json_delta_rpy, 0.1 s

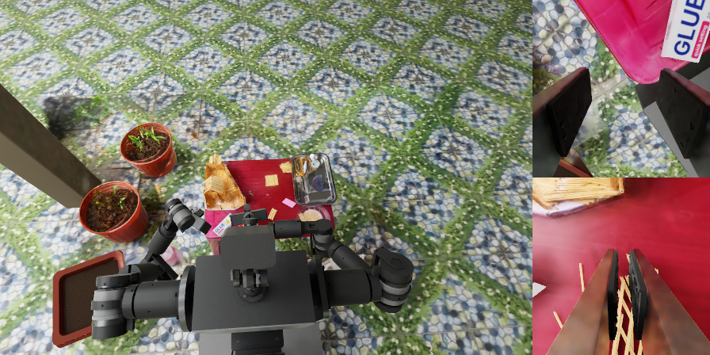R 411 28 28, 46 6 -88, 14 -99 0, 6. L 352 242 82, 13 -10 -99, -59 -81 0, 44. Camera -115 -25 1266, 51 -3 -86, -6 -100 0

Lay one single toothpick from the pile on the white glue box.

{"left": {"position": {"x": 1.5, "y": 17.4, "z": 5.0}, "rotation": {"roll": 0.9, "pitch": 1.4, "yaw": 2.0}}}
